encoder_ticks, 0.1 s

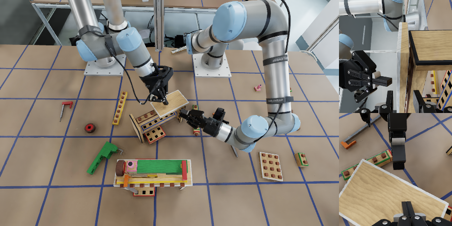R joints 111 -83 113 -144 -73 -36, 469 38 208, 24 41 -88, 88 -48 1, 0. L joints -80 -133 -80 -145 39 269, 507 118 176, -48 -88 0, 0 0 -100, 30. Camera 869 24 809, -50 5 -87, 2 100 4
3313,1108,3338,405,1223,1637,0,1140,533,1134,393,2496,5114,30

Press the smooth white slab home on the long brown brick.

3313,1110,3340,404,1223,1637,0,1141,530,1134,392,2498,5115,29
